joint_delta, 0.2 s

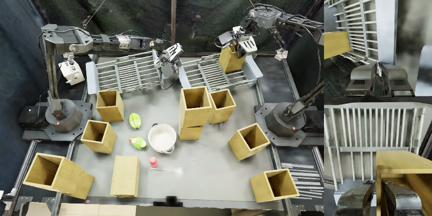R joints -60 -1 21 -1 68 -75, 299 -304 133, 1 2 -100, 96 28 2, 10. L joints 31 23 5 -23 26 129, 275 -36 98, 17 -61 -77, -16 75 -64, 1. Camera -380 9 831, 49 4 -87, 4 -100 -3

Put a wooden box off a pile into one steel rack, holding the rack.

R500500500500499500514 L500516510503502497502
